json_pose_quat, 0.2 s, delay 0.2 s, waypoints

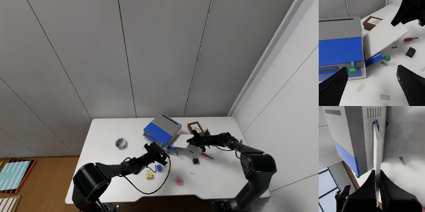R 365 -160 143, 32 71 -62, -42 -48 -77, 5. L 302 13 165, 61 -62 -50, -71 -70 1, 75. Camera -84 59 985, 67 -3 -74, -3 -100 2
{"right": {"position": [0.365, -0.160, 0.143], "rotation": [0.431, -0.859, 0.270, -0.050], "gripper": 0.005}, "left": {"position": [0.302, 0.013, 0.165], "rotation": [0.195, 0.799, -0.333, 0.460], "gripper": 0.075}}

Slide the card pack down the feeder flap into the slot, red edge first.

{"right": {"position": [0.362, -0.156, 0.141], "rotation": [0.420, -0.861, 0.277, -0.071], "gripper": 0.000}, "left": {"position": [0.302, 0.014, 0.165], "rotation": [0.191, 0.799, -0.332, 0.463]}}
